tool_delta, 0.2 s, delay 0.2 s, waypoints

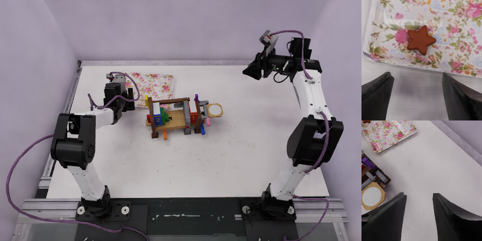R 263 678 659, -75 37 55, 62 7 78, 35. L -257 895 651, -3 58 81, 100 -2 5, 68. Camera 952, 0 85 53, 100 0 0

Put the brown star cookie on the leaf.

R500500500501501499501 L517504515498512502500
